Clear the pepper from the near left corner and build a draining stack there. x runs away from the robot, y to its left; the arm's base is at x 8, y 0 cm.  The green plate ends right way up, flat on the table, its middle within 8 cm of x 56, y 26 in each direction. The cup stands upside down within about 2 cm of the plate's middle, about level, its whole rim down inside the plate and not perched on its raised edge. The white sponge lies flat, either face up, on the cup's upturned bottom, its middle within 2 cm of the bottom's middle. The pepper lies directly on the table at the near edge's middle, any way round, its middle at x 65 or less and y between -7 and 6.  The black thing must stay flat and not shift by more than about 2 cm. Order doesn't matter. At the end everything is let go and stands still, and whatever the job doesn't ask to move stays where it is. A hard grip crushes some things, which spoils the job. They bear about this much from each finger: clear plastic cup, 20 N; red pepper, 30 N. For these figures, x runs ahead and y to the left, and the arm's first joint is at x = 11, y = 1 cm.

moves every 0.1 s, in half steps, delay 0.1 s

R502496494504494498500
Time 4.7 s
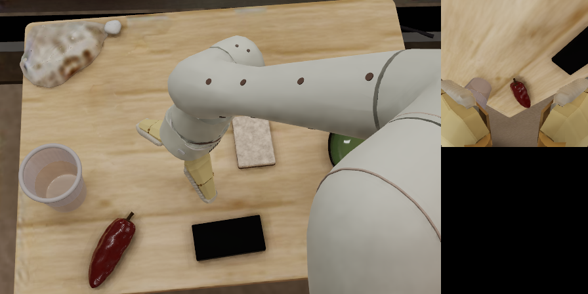C570 R480743329471595493570516430150e540609278

R503490488510488498500
R499480470522474497491
R500474454532464493491
R485482435537460490472
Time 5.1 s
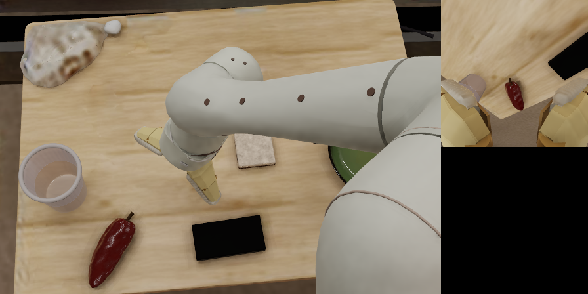C570 R481741325474596500578521442144e540605274

R471492427539458488476
R447520424529464485465
R433540427519474485477
R413566434501490482472
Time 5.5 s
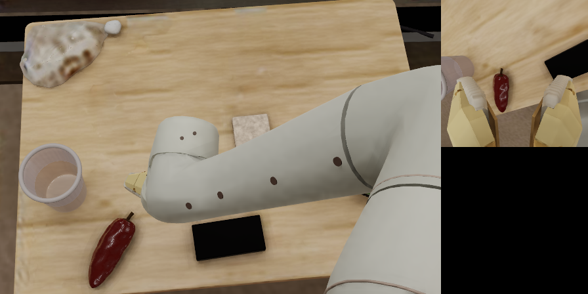C570 R475742312481597518591524466103e534599267

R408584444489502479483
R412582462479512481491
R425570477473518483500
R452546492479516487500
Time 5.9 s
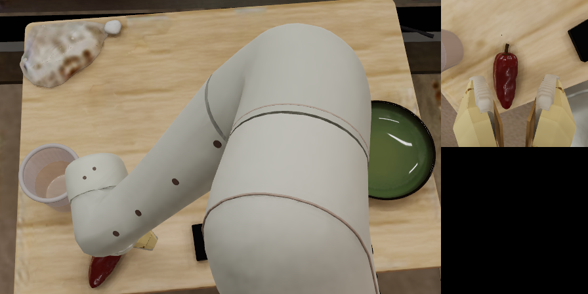C570 R459757303495599509592508461081e513607281

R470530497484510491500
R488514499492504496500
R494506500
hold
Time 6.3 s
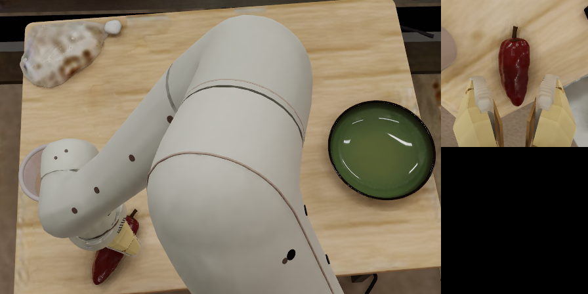C570 R454762302500600500589500455081e504613288

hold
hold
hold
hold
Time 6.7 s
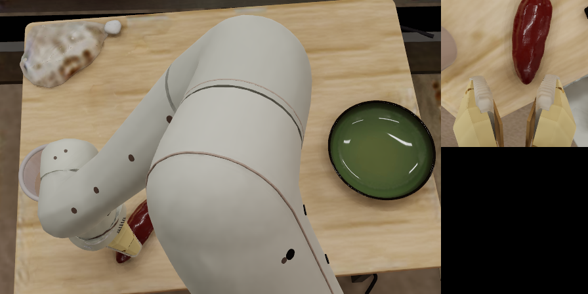C570 R454762302500600500589500455081e504613288

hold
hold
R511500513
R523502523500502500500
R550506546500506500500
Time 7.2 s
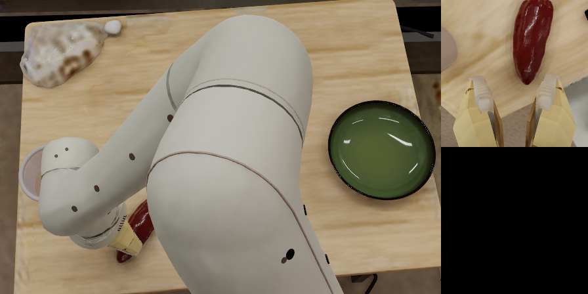C570 R455762303500600500590500455081e505613289

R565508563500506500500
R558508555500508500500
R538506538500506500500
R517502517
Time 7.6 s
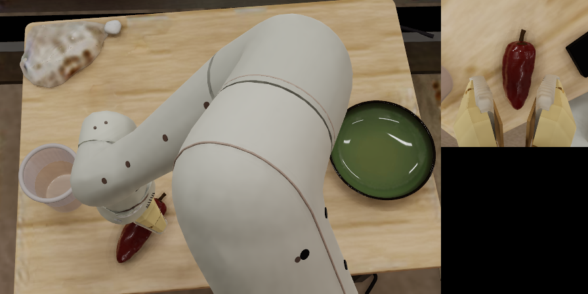C570 R465763313501600500588499453081e511614290

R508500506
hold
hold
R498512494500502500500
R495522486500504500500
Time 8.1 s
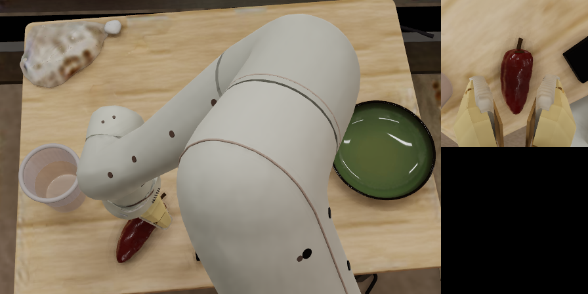C570 R466764315501600500588499452081e511615290

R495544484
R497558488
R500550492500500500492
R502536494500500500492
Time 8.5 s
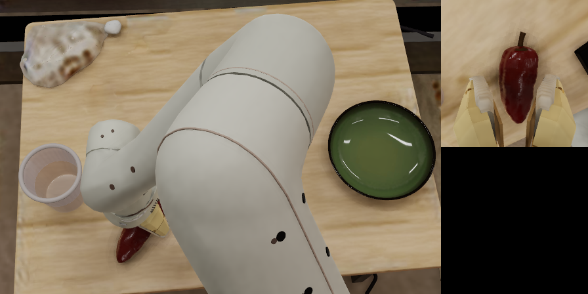C570 R465772313500600500587500450079e507618293

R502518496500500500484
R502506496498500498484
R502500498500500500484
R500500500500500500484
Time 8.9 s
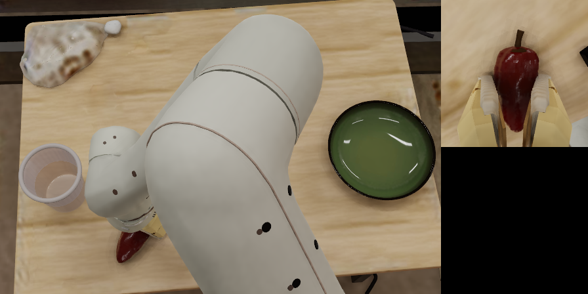C570 R466775313500600500587500450058e505621295

R500500500500500500484
R500500500500500500484
R498500500500500500484
R498500500500500500484
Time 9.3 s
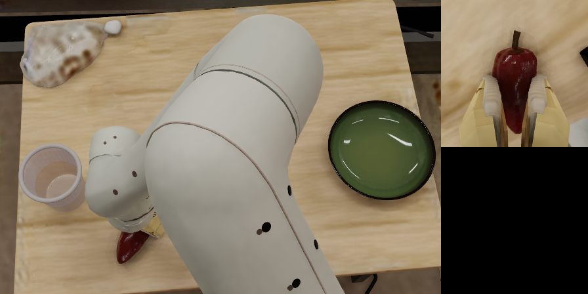C570 R466775312500600500587500450049e505621295

R498500500500500500484
R500500500500500500492
R500500500500500500492
R500500500500500500492
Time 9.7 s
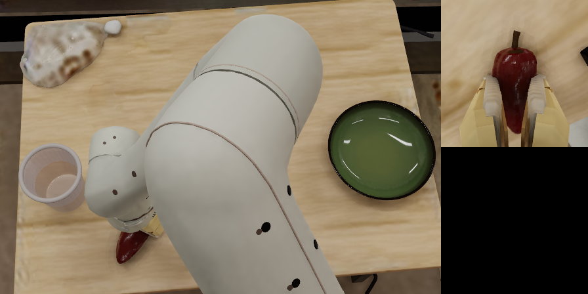C570 R466775312500600500587500450048e505620295

R500488500500496500490
R502478502498492500490
R510472508496474502490
R521472515494458504490
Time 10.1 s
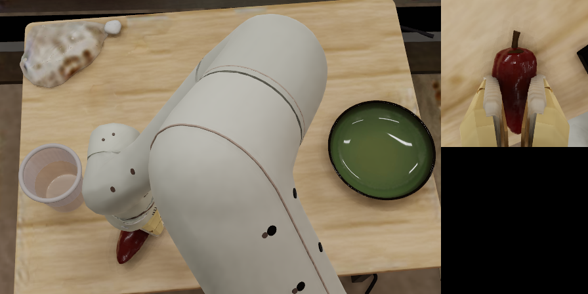C570 R466773312501600499590499456048e507620294

R539478526494448504490
R550482534494440504490
R558488539494440506490
R558494539496440506490
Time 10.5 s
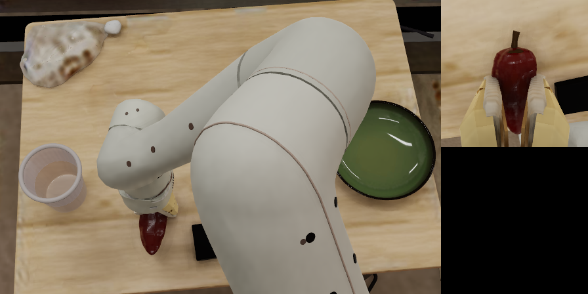C570 R473768318500600494600500498047e516619293

R562498537498440504490
R560500537500440504490
R560504535504440504490
R562506535506440504490
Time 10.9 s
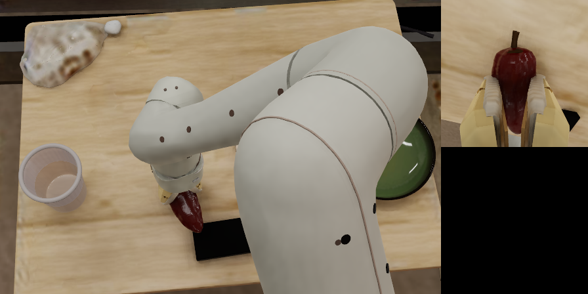C570 R486768326500600493587503549047e527621293

R557510529508438502490
R551512526508440502490
R536520512506452500490
R524528507506464500490
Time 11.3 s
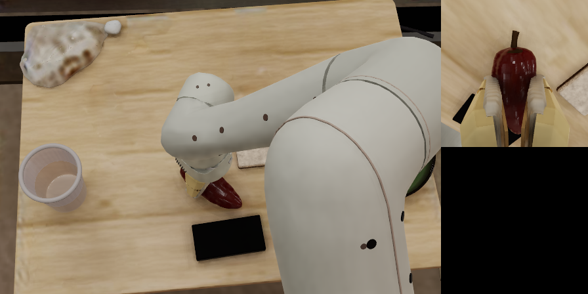C570 R494770331500600498562501579047e532622293

R510530498502478500490
R506526496500490500490
R504516496500496500520
R504506496500498500520
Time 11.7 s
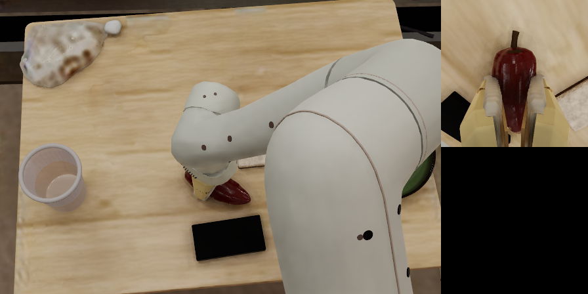C570 R496775332500600501550499587052e533624294

R502502498500500500514
hold
hold
hold
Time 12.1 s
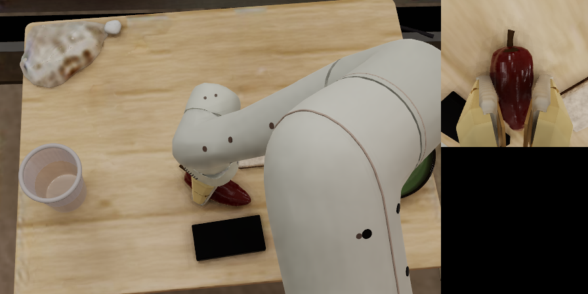C570 R496775332500600501550499587066e533624294

R500486498
R500470498502498502500
R490450498509492516500
R484438495517486531500
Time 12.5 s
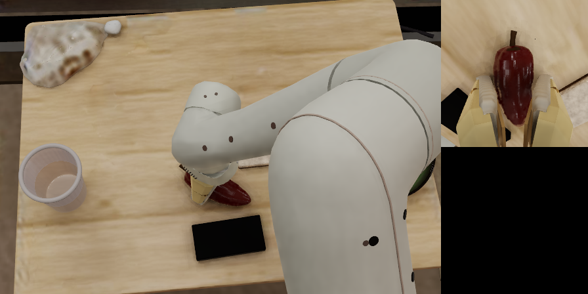C570 R495771331497600502548500588066e535622292

R472436493522480541512
R459442488526476549512
R447454484526474551521
R443462481526474551515
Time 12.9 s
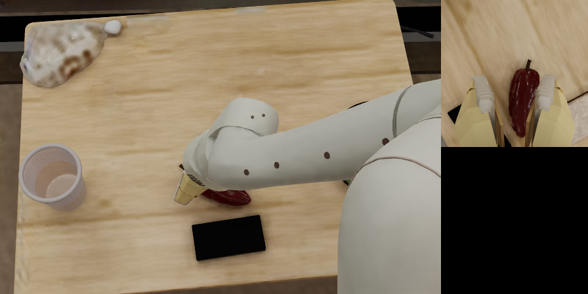C570 R484758330460590516531497595084e550618281

R433474481522474553525
R431486479516476553517
R421498484512480553527
R414504488510484554519
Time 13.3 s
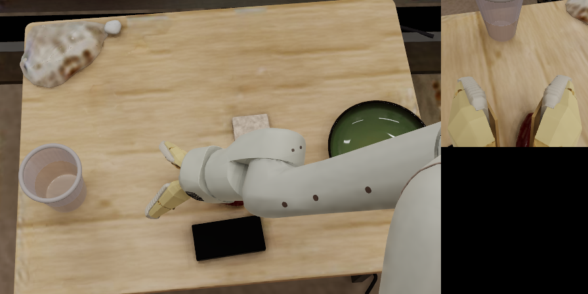C570 R468753326426565517514491599116e560629283

R410516490504490554519
R408524490497496556510
R418532492496502550505
R432540497494506544500
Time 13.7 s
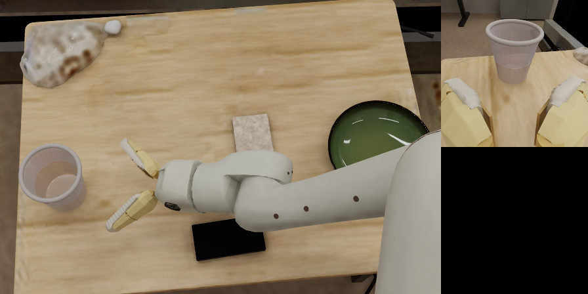C570 R449756324406532513512494599134e565653294

R456532500495508530500
R472528499495506518500
R488510503498504510500
R498504504
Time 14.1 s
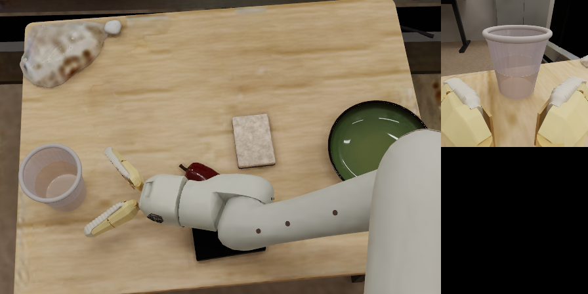C570 R443761323403518516517499599134e566671299

R500498504
hold
hold
hold
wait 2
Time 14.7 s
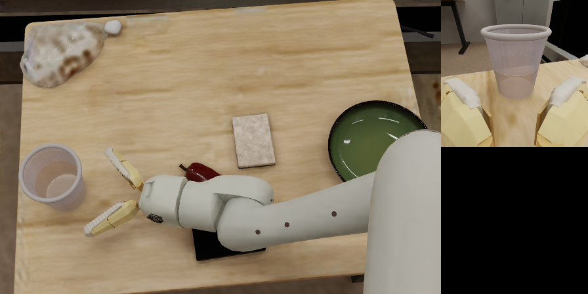C570 R443760324403517517517499599134e566672300

hold
R488500501
R478502503
R458508506
R442512509
R440510507498500500495
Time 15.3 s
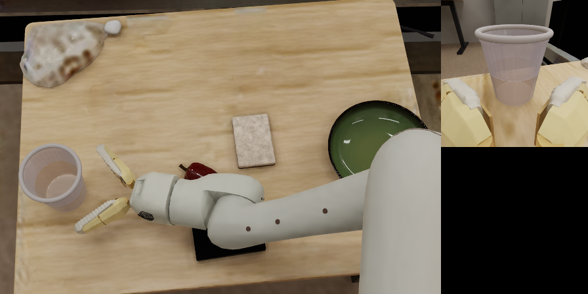C570 R436761326403517517517499598134e563675302

R448510506498500500495
R462508504500498500491
R472506501500498500491
R486504499500500500491
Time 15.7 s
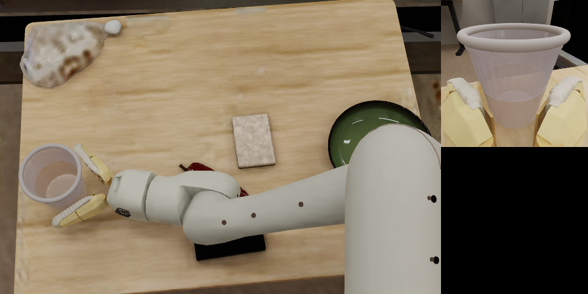C570 R428762327403517517517499599125e559680304

R494504500500500500491
R498502500498500498491
R500502500498500498491
R500500498500500500491
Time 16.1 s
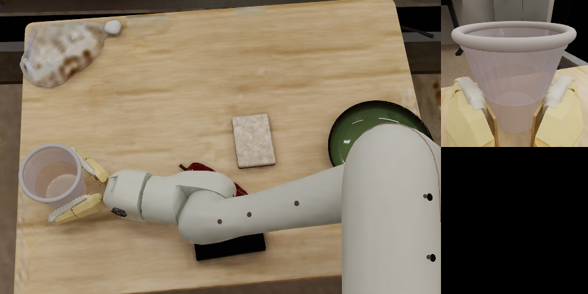C570 R427763327403517517517499598112e558681305

R500500498500500500491
R500500498500500500491
R500500498500500500491
R500502498500500500491
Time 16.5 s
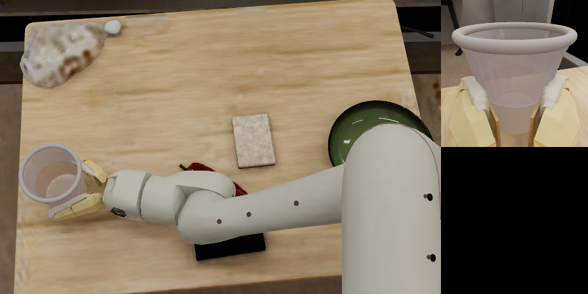C570 R427763327403517517517499599100e558681305

R500502500500500500491
R500502500500500500495
R502490500494500502495
R502480500490502502495
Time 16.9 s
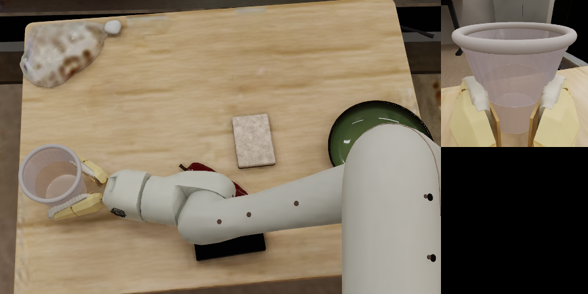C570 R427763327403517517517500598098e558680305

R500472506474508507506
R500468508457512514500
R503468514443514517500
R505468522437516521500
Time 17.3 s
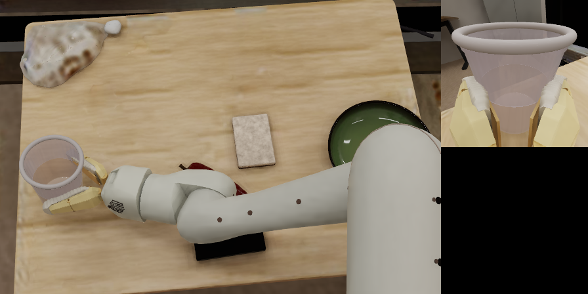C570 R427757328403514520523533592098e559678304

R505466530437516521500
R505468532435514521500
R506466540437514521500
R506468540437514521500
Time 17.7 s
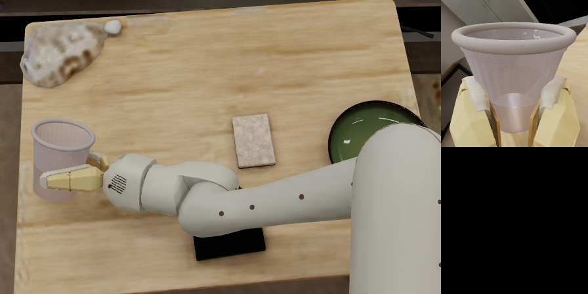C570 R429752335404510524523576561098e560674303

R504468540437514523500
R502468540437512523500
R502470542437512523500
R502470542437510523500
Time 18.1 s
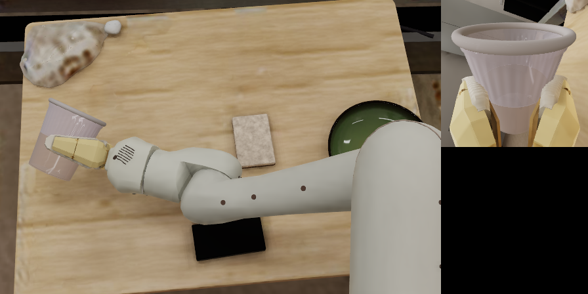C570 R430747341405507529514597521098e559671303

R504474540437510523500
R504474542437510521500
R504476542437510523500
R502476544439510523500
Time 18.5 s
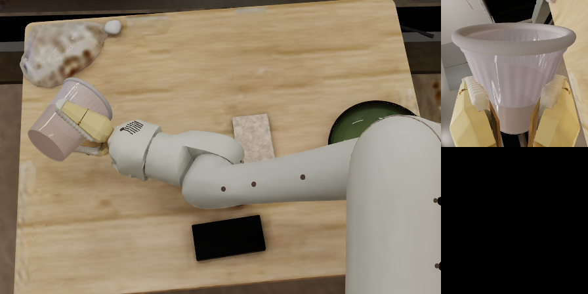C570 R431743349406507533497596471098e557667303

R504484546437510523500
R504484548437510523500
R504492548439512523500
R504496548439512523500
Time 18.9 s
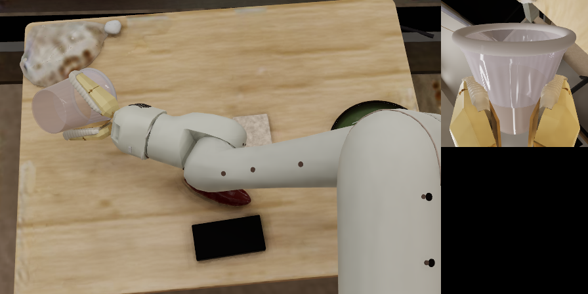C570 R433741358408508537478569431098e554664304

R504502542437510525500
R504506536437510525500
R501512522443510523500
R499516514449510520500
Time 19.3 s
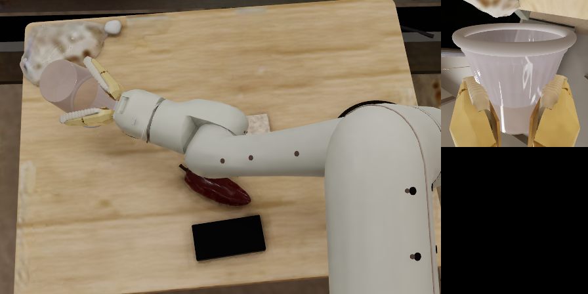C570 R434743366409510541461519410098e551663306

R498518506467508513500
R496518504484504507500
R496512502492502504500
R498502502
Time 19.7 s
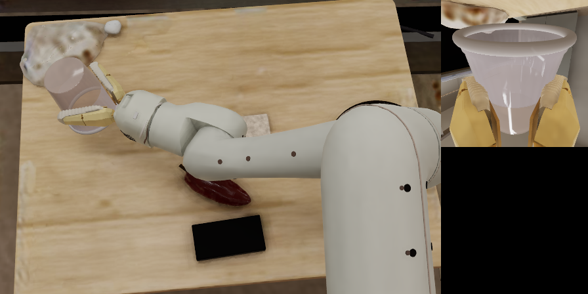C570 R434747367410511543457501410098e551665306

R498496502
hold
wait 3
R498510502
R498524500
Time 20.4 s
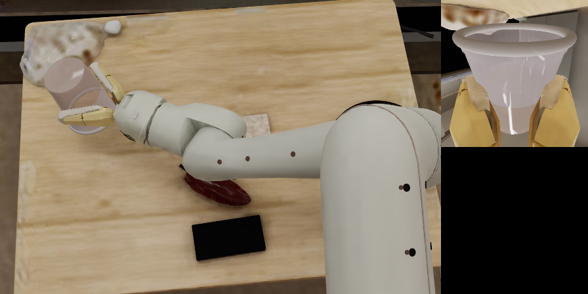C570 R434747367410511543457501410098e551667307

R500542498
R502550496
R508540494
R512526493
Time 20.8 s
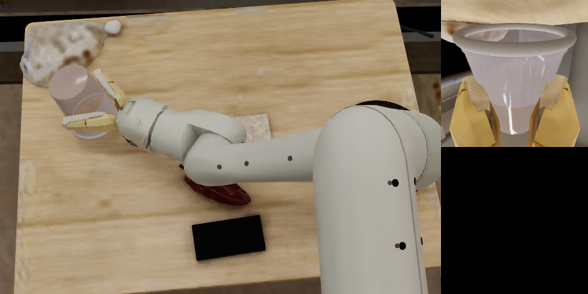C570 R435755366410511543457501410098e550671308

R514518495
R516518493
R516518493
R516516493
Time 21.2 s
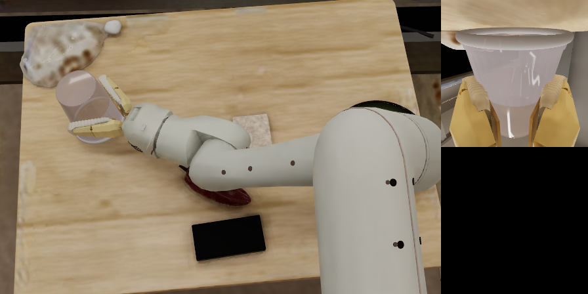C570 R437757365410511543457501410097e550673308

R510512494500500500538
R506506496500500500538
R504504498500500500526
R504502498500500500506
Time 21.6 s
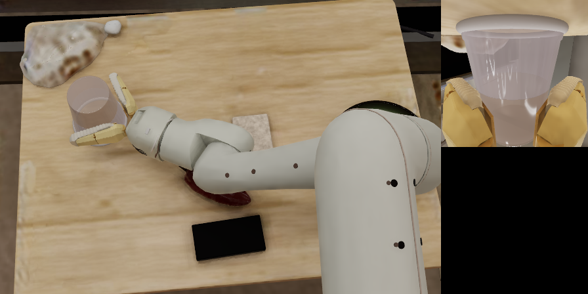C570 R438758365410511543457501410131e551674308

hold
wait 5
R512494493
R525488487
R559472477500500498500
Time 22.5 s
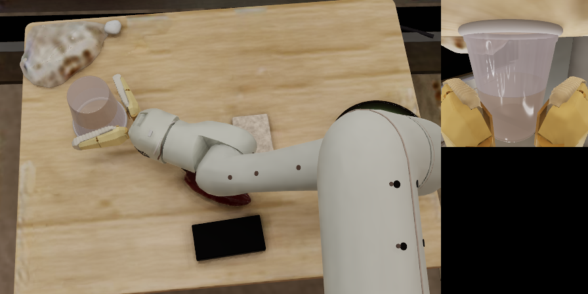C570 R440758363410511543457501410134e553672307

R584462468500500494500
R614468467503504482500
R626478466503504472500
R632486468504502466477
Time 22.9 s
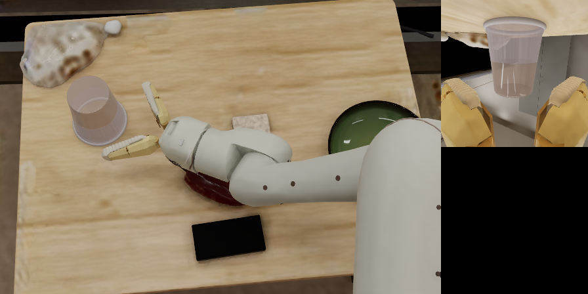C570 R461754355412521544457506410134e564658297

R630490470506502462477
R626492470506500460468
R624494470506500460480
R621494472506498458471
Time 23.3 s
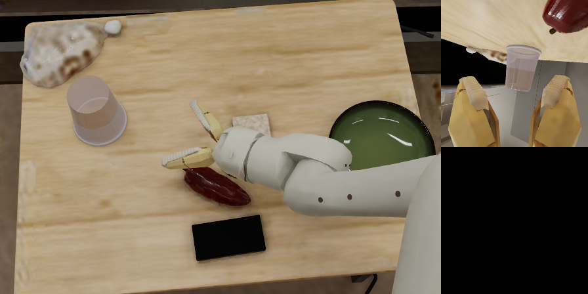C570 R483753349420540544460518410098e571641285

R622496470506498456481
R620496469506498456473
R620496467506498458482
R620498467506498458475
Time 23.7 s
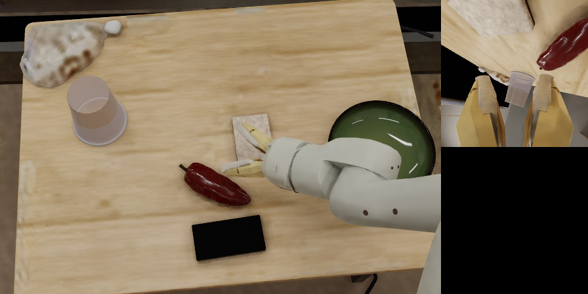C570 R508754342435561544469532410063e572625273

R620500465506498456483
R620502463504500458485
R620502463502502460493
R620504463502500460500
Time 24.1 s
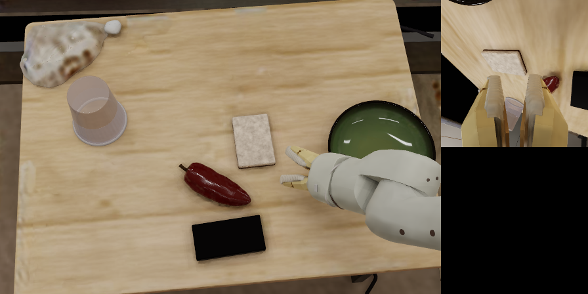C570 R533756334455577546482542411038e572616262

R620506463502500460500
R620510461500502460500
R622508464500502462500
R608508469500502466500
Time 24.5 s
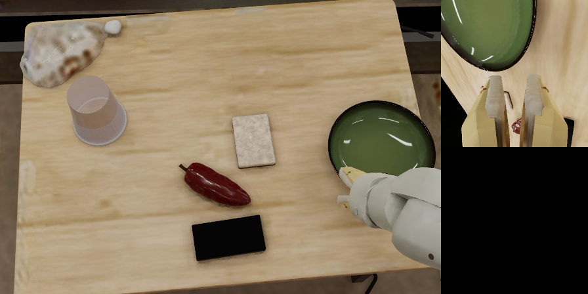C570 R557758326480587545495545411037e578613250

R595508472499502470500e526506461
R565506483499502480500
R543504488499502486500
R518502499500500494500
